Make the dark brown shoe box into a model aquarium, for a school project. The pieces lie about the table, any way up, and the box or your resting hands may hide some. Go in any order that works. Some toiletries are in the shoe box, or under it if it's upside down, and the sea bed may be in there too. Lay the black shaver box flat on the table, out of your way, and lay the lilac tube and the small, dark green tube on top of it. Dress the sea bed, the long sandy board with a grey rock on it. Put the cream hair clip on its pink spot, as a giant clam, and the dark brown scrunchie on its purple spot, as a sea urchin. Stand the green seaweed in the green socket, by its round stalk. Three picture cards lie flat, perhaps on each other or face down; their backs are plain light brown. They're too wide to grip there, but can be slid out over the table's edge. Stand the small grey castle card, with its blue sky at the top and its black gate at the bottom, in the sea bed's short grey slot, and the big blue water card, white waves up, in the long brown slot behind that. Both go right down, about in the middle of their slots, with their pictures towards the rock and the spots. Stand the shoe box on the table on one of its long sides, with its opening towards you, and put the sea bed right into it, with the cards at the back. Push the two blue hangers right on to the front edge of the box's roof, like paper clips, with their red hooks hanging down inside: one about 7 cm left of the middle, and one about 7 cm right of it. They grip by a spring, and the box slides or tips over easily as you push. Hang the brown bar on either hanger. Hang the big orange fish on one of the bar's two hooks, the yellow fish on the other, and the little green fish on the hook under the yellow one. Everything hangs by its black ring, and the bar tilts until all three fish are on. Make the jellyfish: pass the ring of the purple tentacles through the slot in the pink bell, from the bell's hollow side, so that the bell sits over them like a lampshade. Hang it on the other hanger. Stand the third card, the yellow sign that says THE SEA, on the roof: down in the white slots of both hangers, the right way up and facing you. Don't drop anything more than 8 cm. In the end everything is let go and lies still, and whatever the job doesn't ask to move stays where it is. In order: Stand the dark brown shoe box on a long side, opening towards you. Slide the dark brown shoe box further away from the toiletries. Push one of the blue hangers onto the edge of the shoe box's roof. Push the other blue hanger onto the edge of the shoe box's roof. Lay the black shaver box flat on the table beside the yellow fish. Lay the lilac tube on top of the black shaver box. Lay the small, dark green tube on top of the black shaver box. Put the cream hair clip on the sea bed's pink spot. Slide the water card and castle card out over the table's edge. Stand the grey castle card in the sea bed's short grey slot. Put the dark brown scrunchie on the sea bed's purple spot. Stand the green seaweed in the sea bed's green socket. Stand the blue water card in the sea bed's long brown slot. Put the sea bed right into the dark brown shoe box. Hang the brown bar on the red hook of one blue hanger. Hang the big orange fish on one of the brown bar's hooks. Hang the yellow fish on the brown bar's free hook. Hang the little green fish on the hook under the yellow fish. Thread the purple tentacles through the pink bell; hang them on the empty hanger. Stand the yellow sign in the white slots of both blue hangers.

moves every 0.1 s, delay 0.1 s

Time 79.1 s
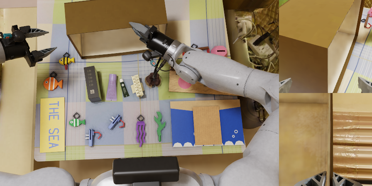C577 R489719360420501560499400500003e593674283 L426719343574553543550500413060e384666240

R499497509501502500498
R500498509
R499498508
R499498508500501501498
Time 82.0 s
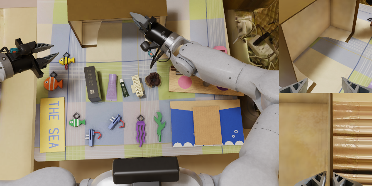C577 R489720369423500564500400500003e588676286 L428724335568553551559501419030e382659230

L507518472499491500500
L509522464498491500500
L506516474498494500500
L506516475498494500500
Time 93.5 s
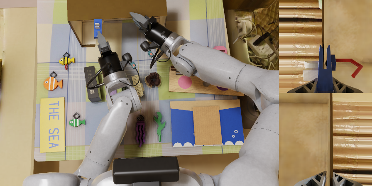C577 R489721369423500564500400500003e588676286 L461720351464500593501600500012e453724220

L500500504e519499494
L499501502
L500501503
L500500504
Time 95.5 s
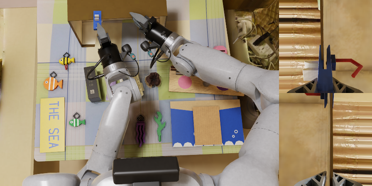C577 R489721369423499564500400500003e588676286 L461721359464501593500600500012e461724224

L500499504
L500499504
L501499504
L501499505
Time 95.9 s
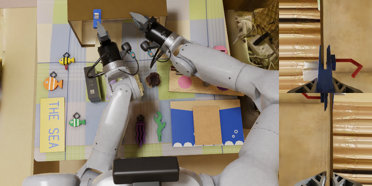C577 R489721369423499564500400500003e588676286 L461721360464501593500600500012e461724226

L501499504
L500499504
L500499504
L501499503
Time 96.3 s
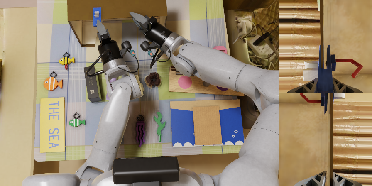C577 R489721369423499564500400500003e588676286 L461721362464501593500600500012e462724227

L500500500
R500500500 L500500500
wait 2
R500500500500500500518 L500500500500500500514
R500500500500500500518 L500500500500500500513
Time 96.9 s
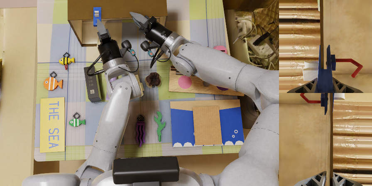C577 R489721369423500564500400500005e588676286 L461721362464500593500600500013e462724227

R501499501500500500512 L500500500500500500510
R501497502
R502497503
R502496503
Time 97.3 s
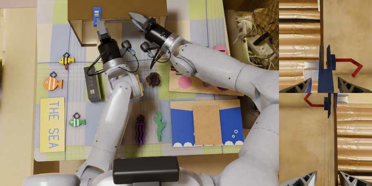C577 R488722368423501564500400501019e588676286 L461721362464500593500600500023e462724227

R502496503
R503497499 L500500494
R504497496 L500500488
R506497496 L501500487
R507497495 L502500487500502500500
R507497493 L502500485500504500500
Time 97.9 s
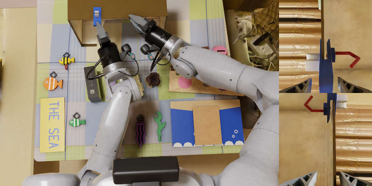C577 R488721366422500563500400501019e589676285 L461720358464500593501600500023e461724224

R507498496 L501501490500504500500
R507498496 L502500494500509500500
R507497494 L503498496500515500500
R507498492501502500510 L498497495500517501500
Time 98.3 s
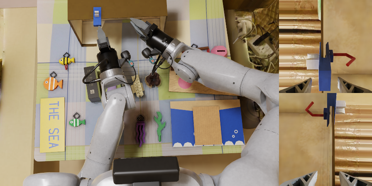C577 R490721362422500563500400500019e592676284 L463721355476501597501600499023e456724218

R508498492501502500510 L498497496501518501500
R507498496500501501506 L497498498501510501500
R507497497 L497499498500510501500
R507497495 L503499498500515500500
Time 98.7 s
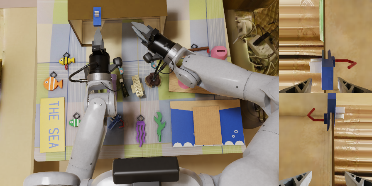C577 R491721359423500563500400501029e594675282 L463720354497501600501600499023e444723214

R506498496 L497498498501511501500
R506498497 L498498498500510501500
R506497496 L500498498500512501500
R507498496 L499499498501511501500
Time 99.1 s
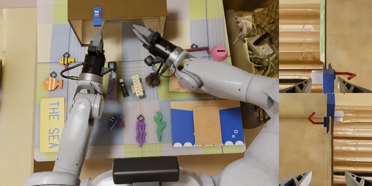C577 R492721356423500563500400501029e596675281 L464720353515501599501600499023e435721213

R506498499 L498500499501507501500
R506498499 L499501499500506501500
R505497498 L500499499500508500500
R505498498 L499499500500508500500
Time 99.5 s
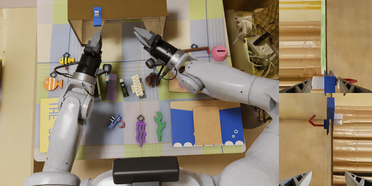C577 R493721354423500563500400501029e597675280 L464719353528500596500600500023e429720214

R505498499 L498499500500507501500
R506498500 L499499499500507500500
R506497500 L499499500500506500500
R505497499 L499500500500506501500
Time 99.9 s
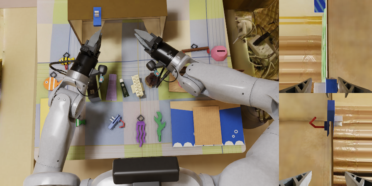C577 R493721352423500563500400501029e598675279 L464719352538500592501600499023e424718215

R505497499 L500500499500506500500
R505498499 L499500500500506500500
R505498500 L500500500501506500500
R505498500 L499499500501506500500
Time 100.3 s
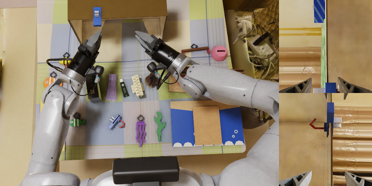C577 R494721350423500563500400501029e599674278 L465719352546500589500600500023e421717217

R505497501 L499500500500504500500
R504498502 L499499499500510501500
R504498503 L502498497500518500500
R504497503 L497498500500519501500
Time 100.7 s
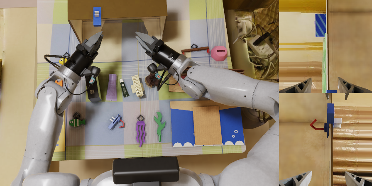C577 R494721350423500563500400501029e599674278 L466719351559500581501600500023e416715220

R503497503 L498499500500518501500
R503497503 L498500501500510501500
R503497503 L498500502
R503497503
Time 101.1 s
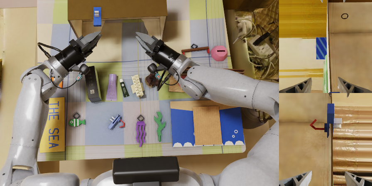C577 R494721350423500564500400501029e599674278 L465718351573500568500600500023e411711228

R504498503 L502501499
R503498503 L502501499
R502498502
R502498502
